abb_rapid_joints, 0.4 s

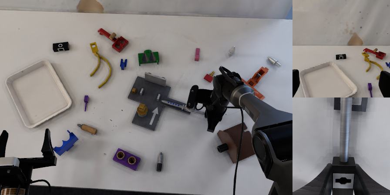R joints 10 115 -69 0 50 -61, 343 -200 25, -1 -2 -100, 97 -25 0, 24. L joints 3 -2 0 2 12 0, 183 317 219, 99 12 -11, 11 -99 -7, 100. Camera -1 -14 873, 43 4 -90, 6 -100 -2
T_ROB_R: MoveAbsJ [10.3,114.9,-69.1,-0.4,49.7,-60.7], vmax, fine, tool0;
T_ROB_R: g_MoveTo 24.0;
T_ROB_L: MoveAbsJ [3.1,-2.1,-0.4,1.8,12.0,-0.3], vmax, fine, tool0;
T_ROB_L: g_MoveTo 99.8;

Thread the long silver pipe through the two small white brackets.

T_ROB_R: MoveAbsJ [10.6,115.5,-69.7,0.3,49.5,-58.4], vmax, fine, tool0;
T_ROB_R: g_MoveTo 0.0;
